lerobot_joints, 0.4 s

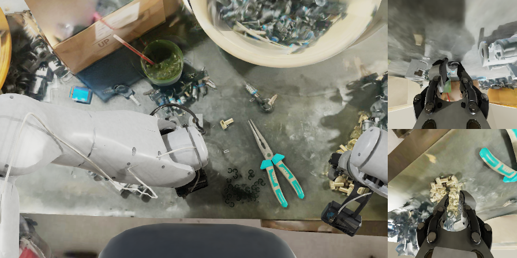R joints 18 -27 -47 -111 -123 -52 -16, 312 -304 42, 0 2 -100, 43 90 1, 22. L joints -8 -86 45 -92 63 -40 -40, 382 73 12, 31 14 -94, -41 91 0, 19. Camera 193 -2 1144, 17 1 -98, 5 -100 0
{"right_j1.pos": 18.4, "right_j2.pos": -26.9, "right_j3.pos": -46.9, "right_j4.pos": -111.2, "right_j5.pos": -122.8, "right_j6.pos": -51.6, "right_j7.pos": -15.8, "right_grip.pos": 18, "left_j1.pos": -8.4, "left_j2.pos": -86.0, "left_j3.pos": 44.9, "left_j4.pos": -91.7, "left_j5.pos": 62.7, "left_j6.pos": -39.5, "left_j7.pos": -40.4, "left_grip.pos": 16}

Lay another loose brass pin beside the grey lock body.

{"right_j1.pos": 24.9, "right_j2.pos": -31.2, "right_j3.pos": -55.8, "right_j4.pos": -112.2, "right_j5.pos": -128.3, "right_j6.pos": -46.2, "right_j7.pos": -19.5, "right_grip.pos": 18, "left_j1.pos": -11.7, "left_j2.pos": -86.9, "left_j3.pos": 46.3, "left_j4.pos": -93.5, "left_j5.pos": 60.3, "left_j6.pos": -38.3, "left_j7.pos": -39.8, "left_grip.pos": 0}
